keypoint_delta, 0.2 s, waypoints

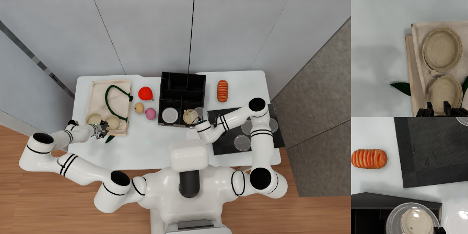R 112 1145 375, 1 92 38, -3 38 -92, 4. L -383 1158 355, 6 94 34, 15 -34 93, 23. Camera 1278, -1 94 34, 100 1 0

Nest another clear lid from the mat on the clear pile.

R463500501499502496499499505 L500500500499502496501499504
